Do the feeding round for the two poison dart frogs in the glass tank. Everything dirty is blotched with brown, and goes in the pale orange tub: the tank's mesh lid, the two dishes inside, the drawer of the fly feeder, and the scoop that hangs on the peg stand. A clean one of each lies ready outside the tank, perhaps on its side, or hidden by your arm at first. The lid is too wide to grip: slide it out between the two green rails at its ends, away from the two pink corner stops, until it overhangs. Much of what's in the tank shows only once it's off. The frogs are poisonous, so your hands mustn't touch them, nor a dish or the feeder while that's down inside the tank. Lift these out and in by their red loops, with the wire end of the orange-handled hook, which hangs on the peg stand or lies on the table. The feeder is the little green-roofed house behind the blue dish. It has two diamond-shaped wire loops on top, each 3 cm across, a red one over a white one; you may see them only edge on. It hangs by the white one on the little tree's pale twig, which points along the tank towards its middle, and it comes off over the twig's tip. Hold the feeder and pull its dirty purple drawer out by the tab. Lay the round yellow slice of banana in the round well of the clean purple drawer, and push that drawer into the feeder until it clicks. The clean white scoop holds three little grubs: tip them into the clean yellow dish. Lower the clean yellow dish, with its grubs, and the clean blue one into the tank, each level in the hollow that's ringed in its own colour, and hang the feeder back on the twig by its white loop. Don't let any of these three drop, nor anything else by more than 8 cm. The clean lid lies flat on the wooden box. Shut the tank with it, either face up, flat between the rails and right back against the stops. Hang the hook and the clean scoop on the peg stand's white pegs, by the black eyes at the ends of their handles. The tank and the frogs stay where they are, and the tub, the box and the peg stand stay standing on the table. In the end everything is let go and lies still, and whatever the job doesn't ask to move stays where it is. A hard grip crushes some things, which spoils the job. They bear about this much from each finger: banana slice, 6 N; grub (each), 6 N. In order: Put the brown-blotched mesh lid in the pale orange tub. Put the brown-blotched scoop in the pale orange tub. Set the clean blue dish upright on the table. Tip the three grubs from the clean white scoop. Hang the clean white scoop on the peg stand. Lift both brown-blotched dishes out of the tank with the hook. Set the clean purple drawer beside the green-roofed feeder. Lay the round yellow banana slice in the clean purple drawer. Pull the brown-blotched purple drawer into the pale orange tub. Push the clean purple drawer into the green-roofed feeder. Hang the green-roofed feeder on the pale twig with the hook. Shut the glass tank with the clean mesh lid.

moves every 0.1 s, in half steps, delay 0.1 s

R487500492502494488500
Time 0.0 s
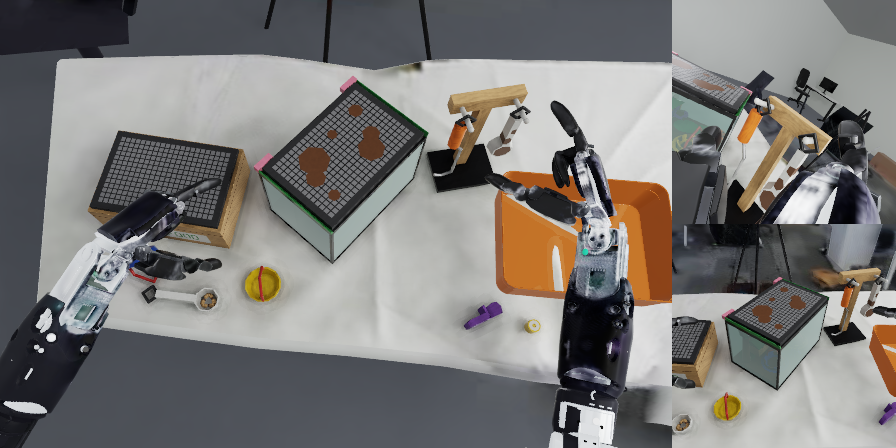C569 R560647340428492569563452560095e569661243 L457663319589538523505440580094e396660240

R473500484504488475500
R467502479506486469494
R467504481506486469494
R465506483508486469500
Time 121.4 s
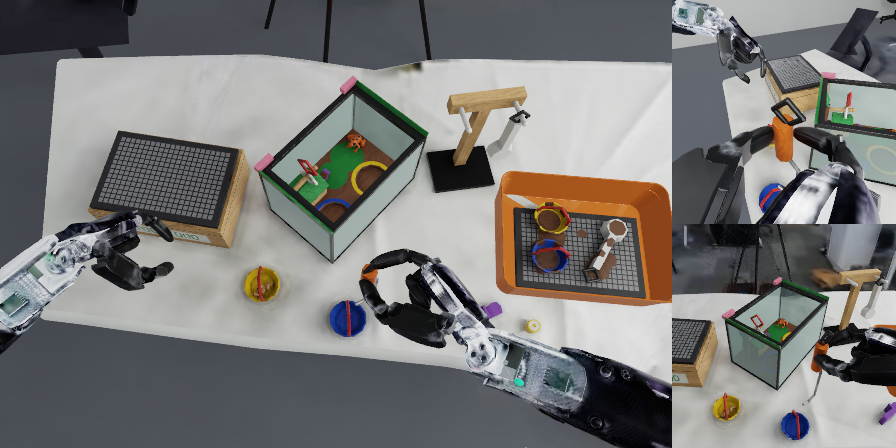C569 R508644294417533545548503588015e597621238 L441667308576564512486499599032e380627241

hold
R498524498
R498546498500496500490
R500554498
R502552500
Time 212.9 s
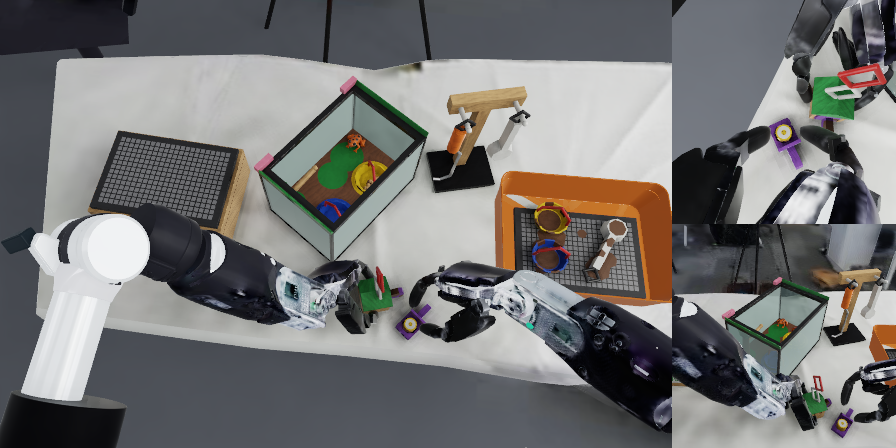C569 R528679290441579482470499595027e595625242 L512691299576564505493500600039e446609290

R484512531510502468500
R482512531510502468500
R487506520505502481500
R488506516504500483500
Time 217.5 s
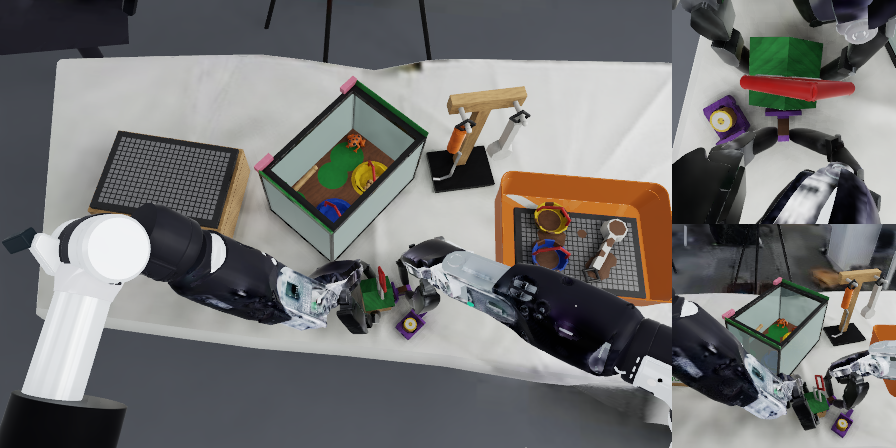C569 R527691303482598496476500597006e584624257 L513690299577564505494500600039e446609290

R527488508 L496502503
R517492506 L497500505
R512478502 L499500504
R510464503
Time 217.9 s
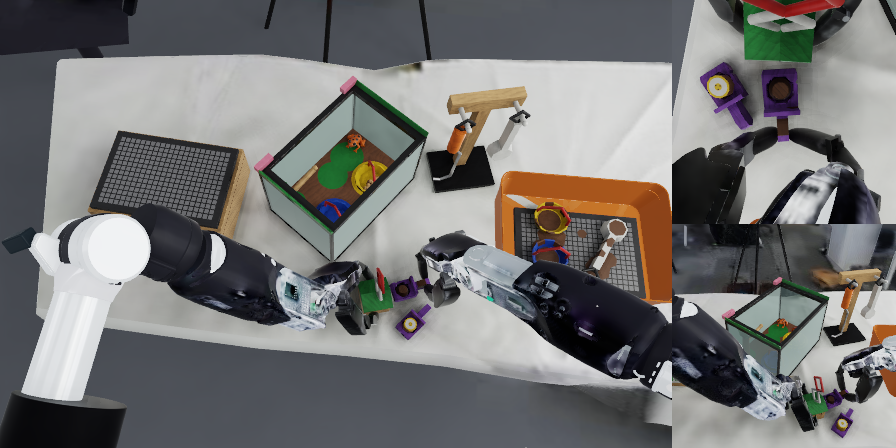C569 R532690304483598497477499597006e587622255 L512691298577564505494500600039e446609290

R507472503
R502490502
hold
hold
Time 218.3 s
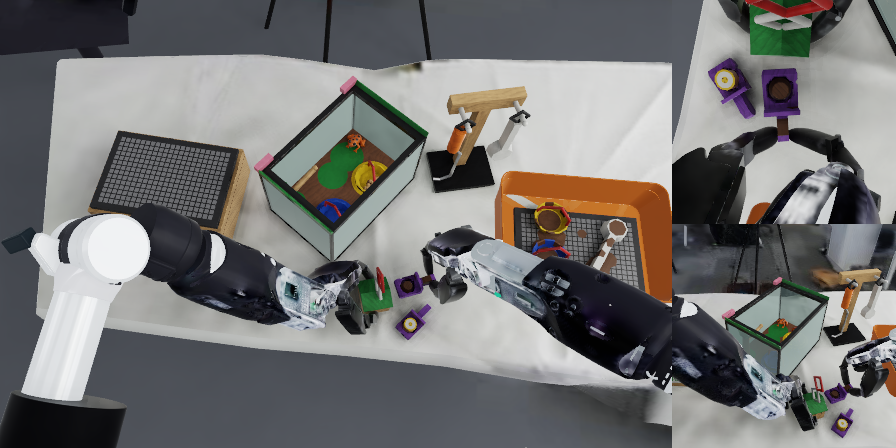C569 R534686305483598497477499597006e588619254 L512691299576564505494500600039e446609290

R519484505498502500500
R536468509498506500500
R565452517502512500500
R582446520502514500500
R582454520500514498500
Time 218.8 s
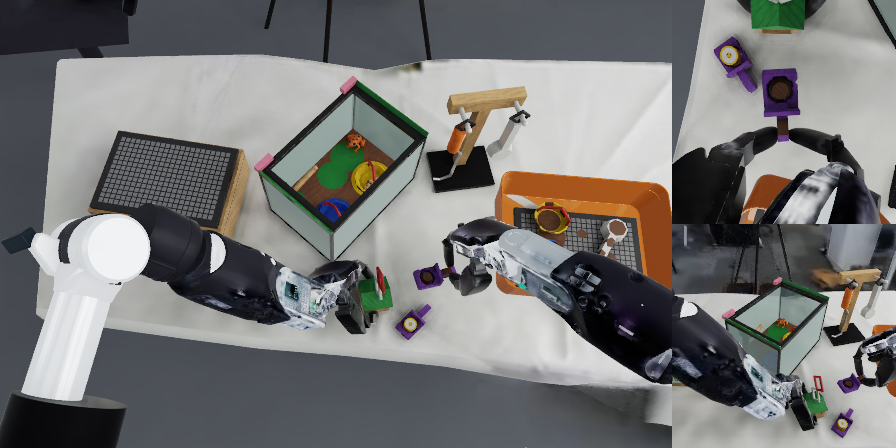C569 R542679306482598497482500598006e591615251 L512691299576564505494500600039e446609290

R573464518500512498500
R569470516500512500500
R571476516502514500500
R571480516500516498500e506476487
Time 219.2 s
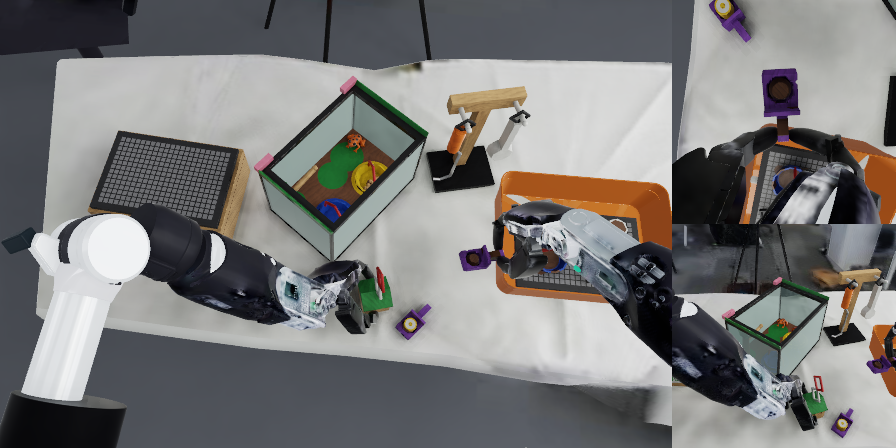C569 R557672310482598498491500600006e594610246 L512691299576564505494500600039e446609290

R571484514500516498500e505478491
R571486518502516498500
R573494516500518500500
R573498516498518500500
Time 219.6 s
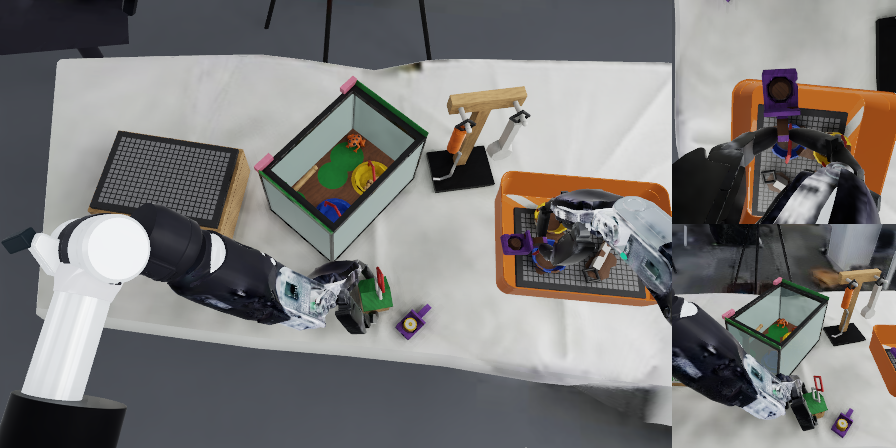C569 R571669313482598501502499600006e595607243 L512691299576564505494500600039e446609290

R573506514498520498500
R571514514500522498500
R567520513500522500500
R562530511498524500500
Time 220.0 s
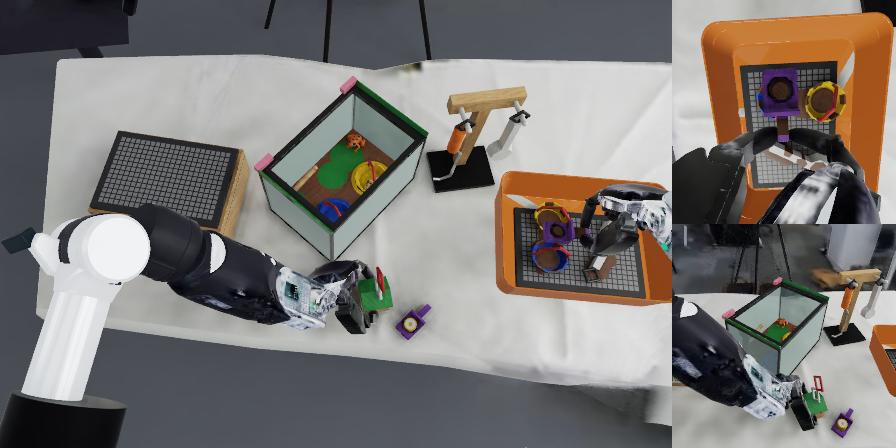C569 R587670316484599503517499599006e595609244 L512691299576564505494500600039e446609290

R556540512498526500500
R542538508498524500500
R525540504498518500500
R514540502500512500500
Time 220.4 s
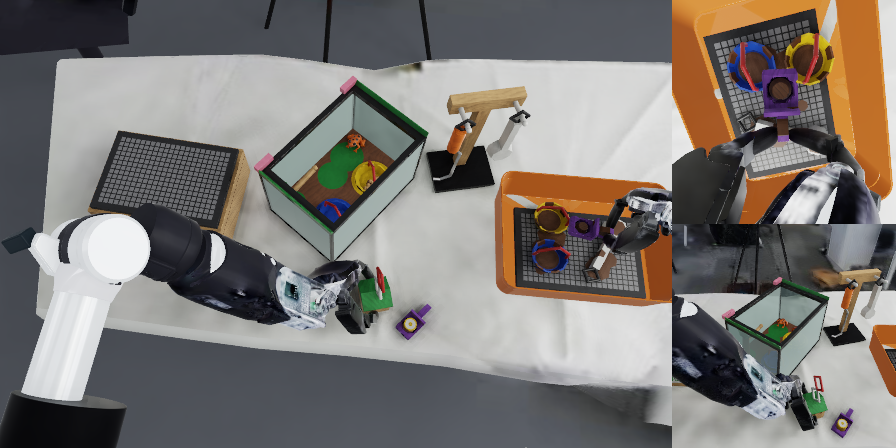C569 R597676319485599506533500594006e594613246 L512691299576564505494500600039e446609290

R508538501498510500500
R506530501498508502500
R502522502
R500518498
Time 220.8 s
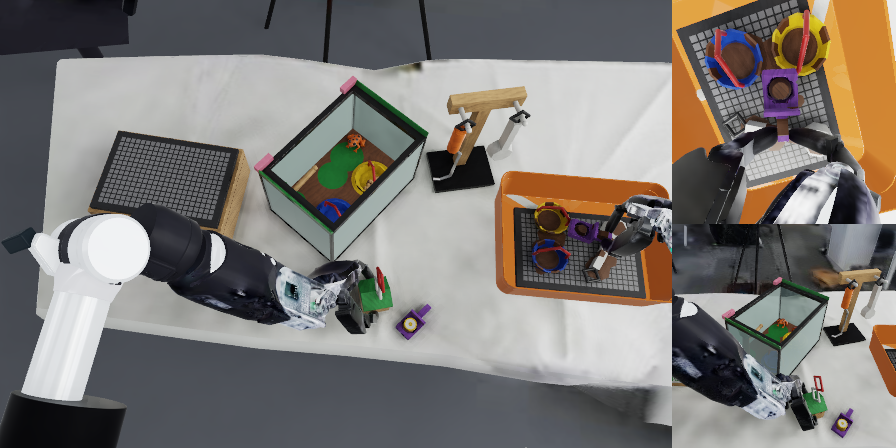C569 R600683319485599506539500592006e593617247 L512691299576564505494500600039e446609290

R498518498
R498516498
R498516498
R500514500
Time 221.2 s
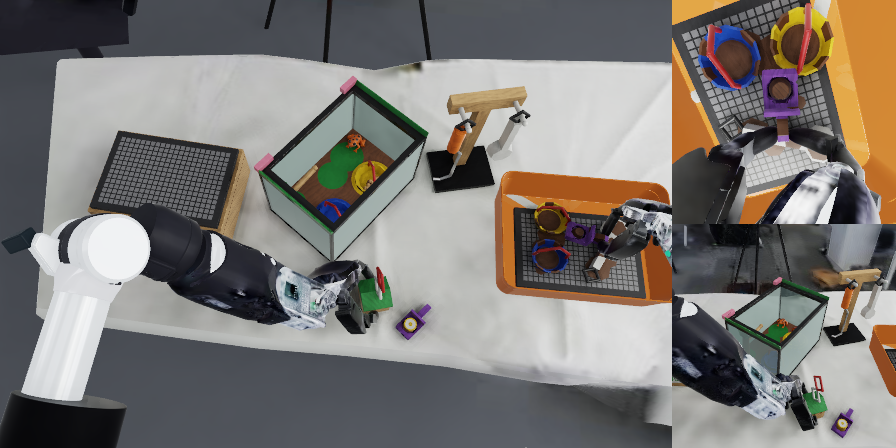C569 R600685319484599507540500592006e592618248 L512691299576564505494500600039e446609290

R500514498
R498514498
R498510498500502498529
R498506498500500500529
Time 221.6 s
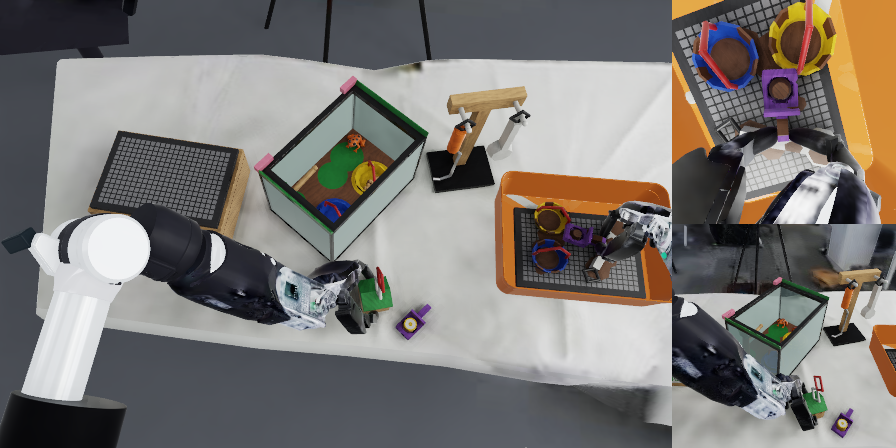C569 R600687319485599507540500592007e592620249 L512691299576564505494500600039e446609290

R500504498498500500518
R502502498498500500506
hold
hold
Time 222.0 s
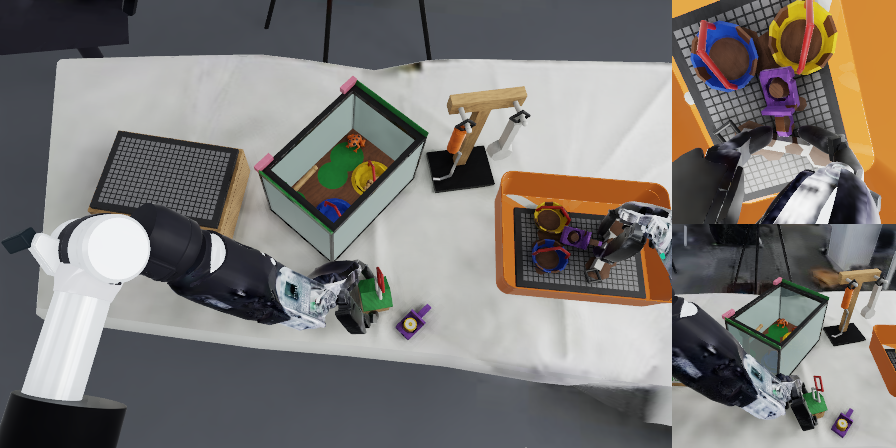C569 R600688319485599507540500592024e592619248 L512691299576564505494500600039e446609290

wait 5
R502476500
R502450500
R487434492502488502500
R465436483501476508500
R450450477499472510500
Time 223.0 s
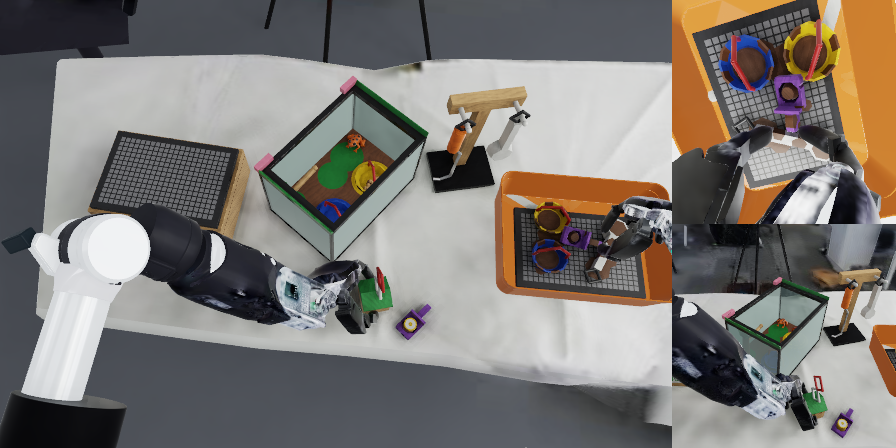C569 R598681318483598505536502593024e594616246 L512691299576564505494500600039e446609290

R444464476501472510500
R457476480501478508500
R457482480501480506500
R444484476499476508500
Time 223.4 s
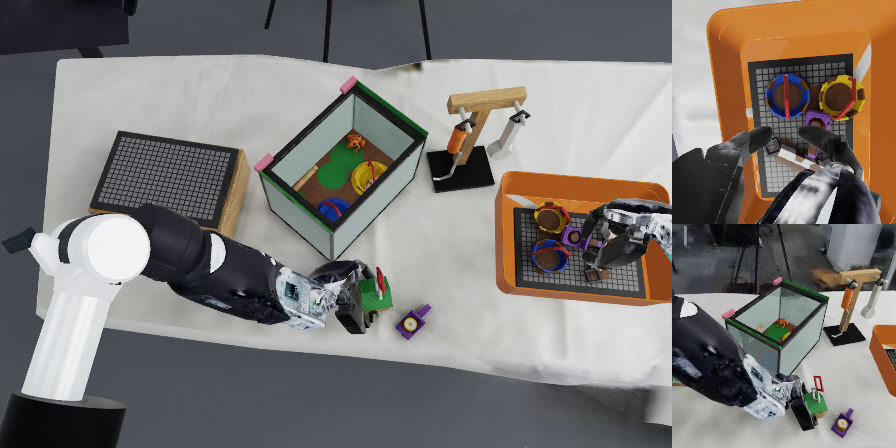C569 R586674312475597499515505599024e596610242 L512691299576564505494500600039e446609290

R446486478499476508500
R448490479501478508500
R440494478501476508500
R444496478501476506500
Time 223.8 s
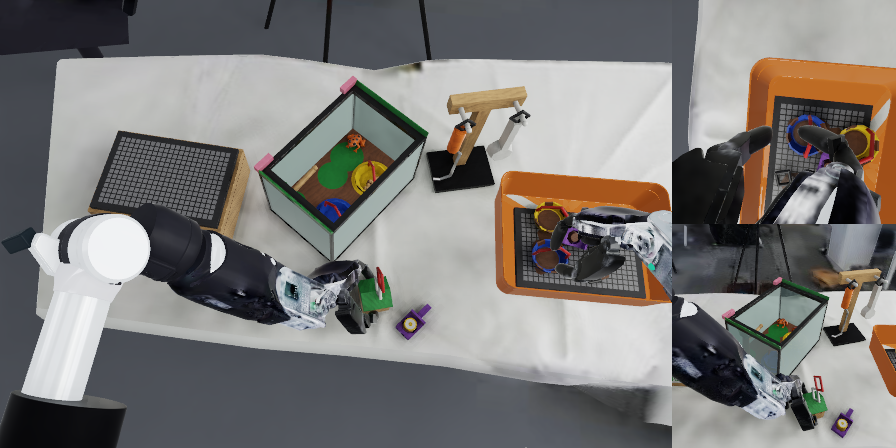C569 R574672307470595494497506600024e597609240 L512691299576564505494500600039e446609290

R444500478501476508500
R438504479499474508500
R443506480499476508500e494496513
R439510481499476508500e492500517
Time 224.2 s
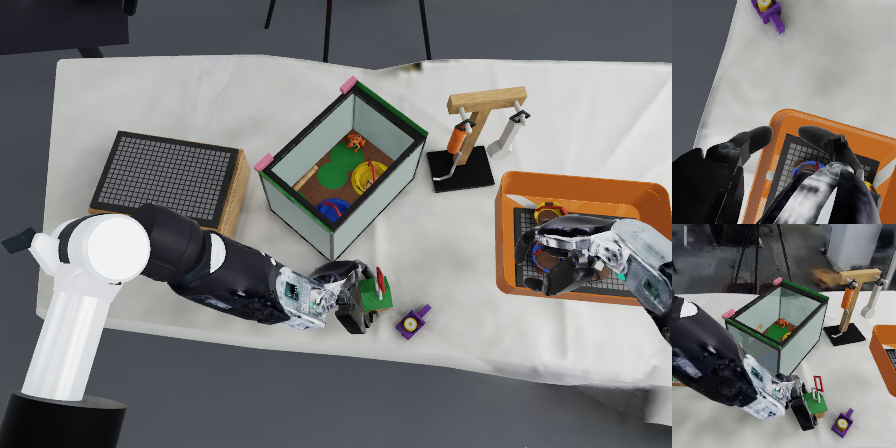C569 R562673303466593488479506598024e597609241 L512691299576564505494500600039e446609290

R437512481499472508500
R443514484499476508500
R445520486499476508500
R441524486499472510500
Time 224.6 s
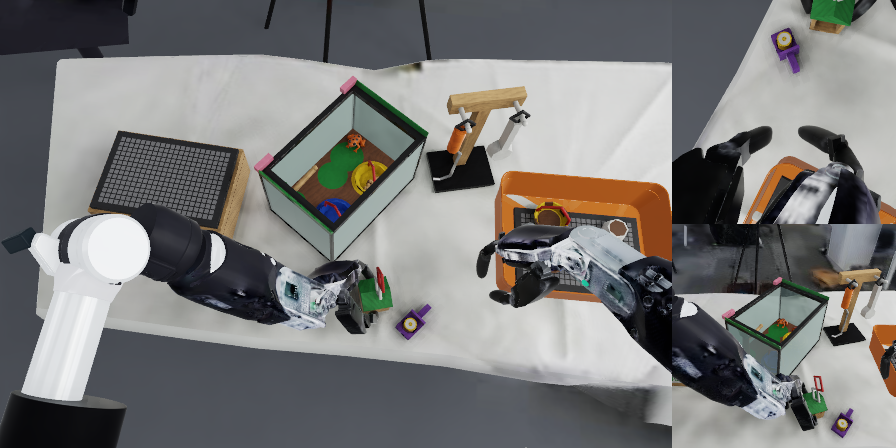C569 R550676299464591481462505592024e595611245 L512691299576564505494500600039e446609290

R452520489499476508500
R462522491499480506500
R469524494499480506500
R469524496499482506500
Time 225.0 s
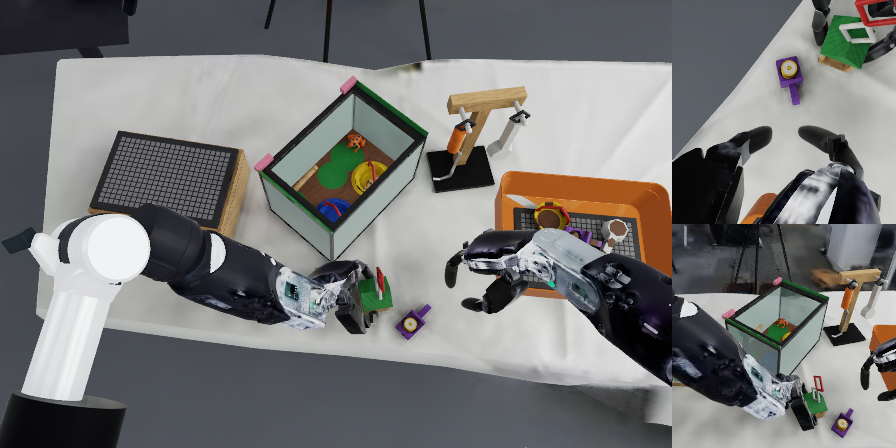C569 R541680297463589474446503584024e592615249 L512691299576564505494500600039e446609290

R475518498499486506500
R488510498499492504500
R492512499500494502500
R492514501500492502500
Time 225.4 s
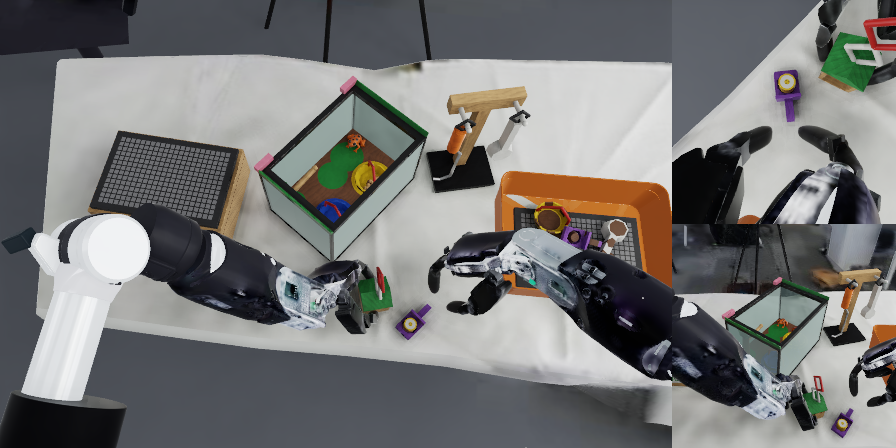C569 R537683296463588470439501579024e589618252 L512691299576564505494500600039e446609290

R490512501499490504500
R492510501499492504500
R492510501500494502500
R494512501500494502500
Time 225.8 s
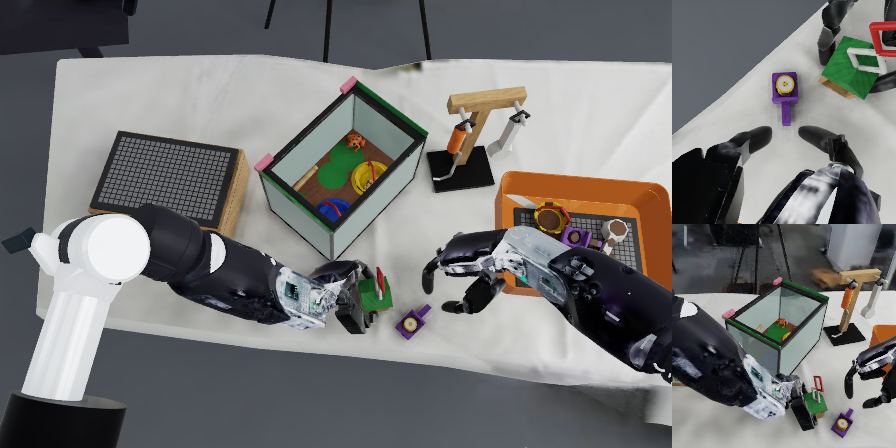C569 R535685297463587467434500575024e588620254 L512691299576564505494500600039e446609290

R494510501500494502500
R494508501
R496504501
hold
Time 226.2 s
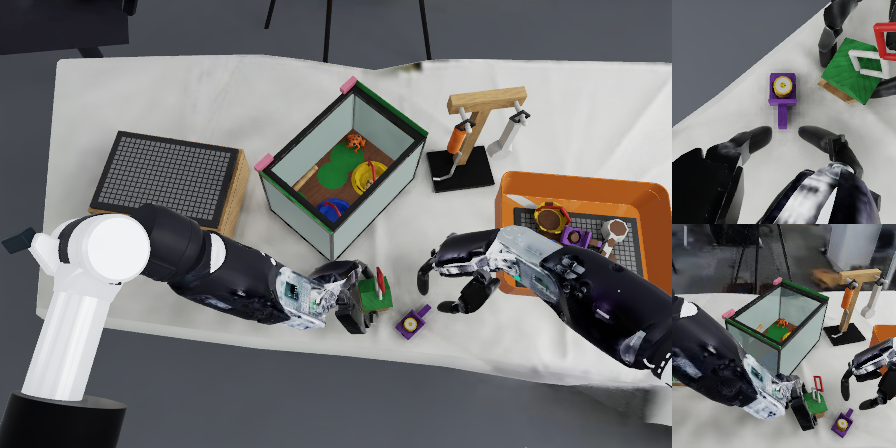C569 R534687297463587466432499573024e587621255 L512691299576564505494500600039e446609290

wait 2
R497510496
R495516493
R493518491
R493514493498498500500
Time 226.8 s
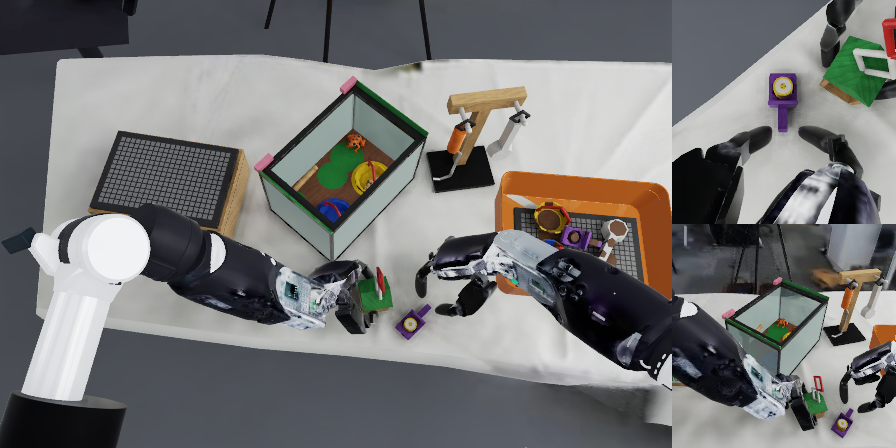C569 R533689296463587466432499573024e586622256 L512691299576564505494500600039e446609290

R493512495
R495510497
R495510497
R495510497
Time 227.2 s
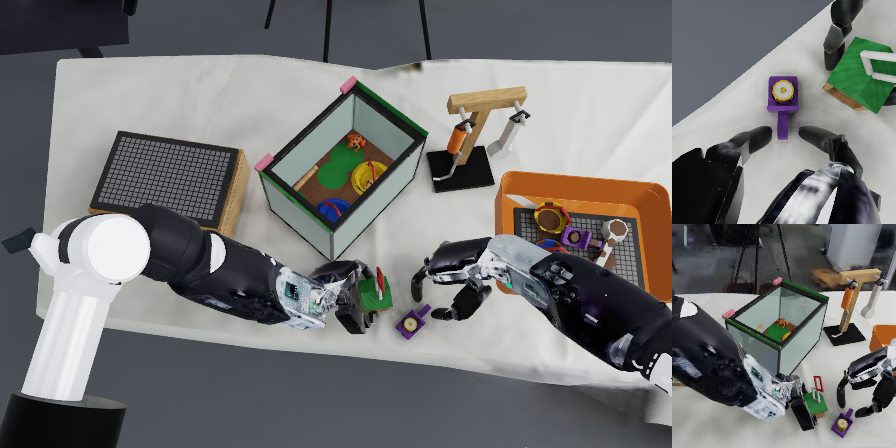C569 R532691295463586465431500572024e586623256 L512691299576564505494500600039e446609290

R495510497
R497506496
hold
R500500500500500500473
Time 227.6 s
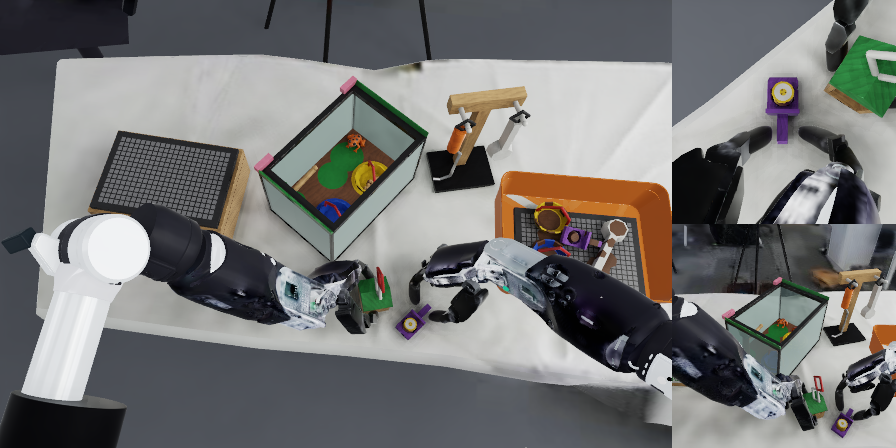C569 R532693295463586465431500573024e585624256 L512691299576564505494500600039e446609290

R500500500500500500473
R500500500500500500493
hold
hold
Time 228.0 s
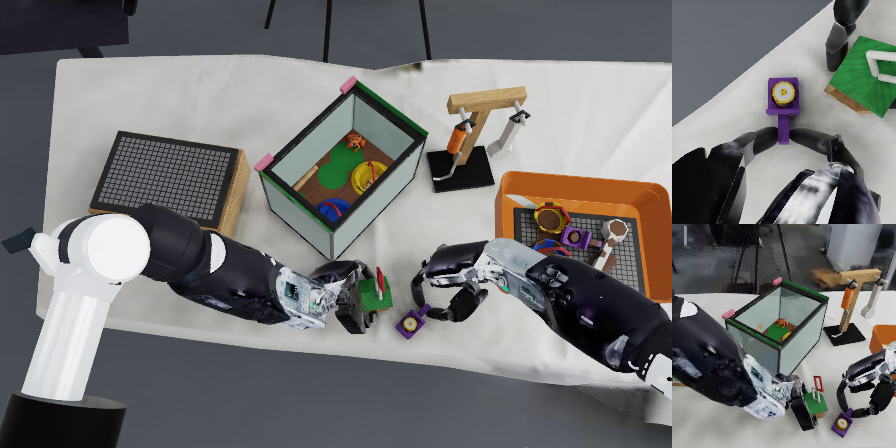C569 R532693295463586465431500573007e586624256 L512691299576564505494500600039e446609290

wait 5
R500478502
R503456504500502500499
R510462525500518502499
R516482538498530500499
R512494525498520500499
